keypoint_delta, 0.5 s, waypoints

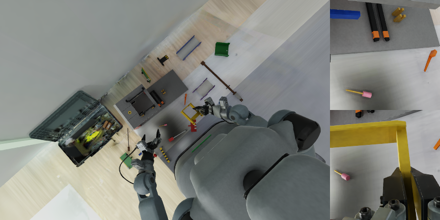R 194 1142 80, -69 71 14, 65 51 56, 8. L -77 1017 -66, 6 62 78, 79 -50 34, 101. Camera 1283, 0 100 6, 100 0 0

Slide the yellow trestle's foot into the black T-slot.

R439465484514512516508508491 L501501499500501500500501500
